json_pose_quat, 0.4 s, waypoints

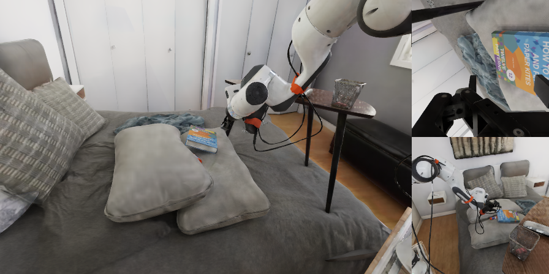R 755 -9 -115, 74 -38 -55, -21 65 -73, 70. Camera 81 647 245, 70 -56 -44, -60 -80 6
{"arm": {"position": [0.755, -0.009, -0.115], "rotation": [0.339, -0.259, 0.843, -0.329], "gripper": 0.070}}

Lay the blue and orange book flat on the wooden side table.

{"arm": {"position": [0.785, 0.068, -0.239], "rotation": [0.370, -0.442, 0.741, -0.345]}}
